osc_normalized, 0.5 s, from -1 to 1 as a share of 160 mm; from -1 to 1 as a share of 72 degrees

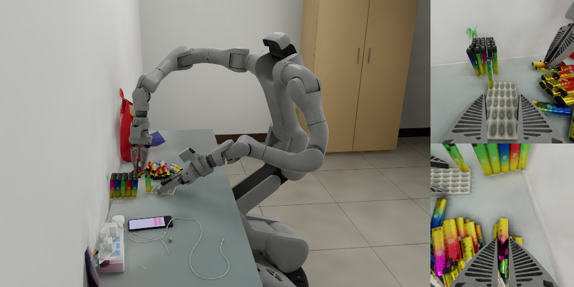R 419 -222 29, 15 22 -96, 83 -56 0, 19. L 382 -11 19, 72 -45 -52, -53 -85 0, 65. Base. Camera 910 1592 826, -41 -85 -34, -90 44 0

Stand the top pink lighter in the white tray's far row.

[0.043, 0.074, 0.049, 0.006, -0.002, -0.001, 0.78, 0.000, 0.000, 0.000, 0.000, 0.000, 0.000, -0.02, 0.000, 0.000, 0.000]
